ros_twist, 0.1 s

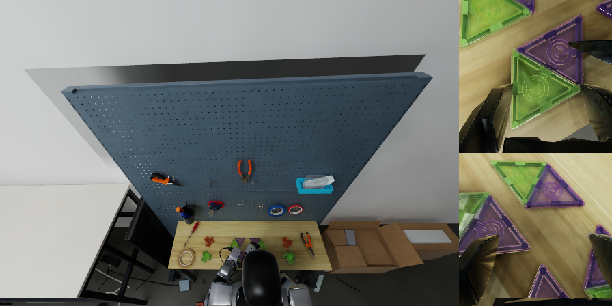R 258 18 22, 53 56 -64, 80 -57 17, 81. L 202 87 15, 40 -28 -87, -46 -88 7, 59. Camera -51 79 1237, 69 5 -73, 3 -100 -4

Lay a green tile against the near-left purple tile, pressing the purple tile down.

right_twist: {linear: {x: 0.000, y: 0.000, z: 0.000}, angular: {x: 0.00, y: 0.00, z: 0.00}}
right_gripper: {position: 0.081}
left_twist: {linear: {x: 0.000, y: 0.000, z: 0.000}, angular: {x: 0.00, y: 0.00, z: 0.00}}
left_gripper: {position: 0.055}
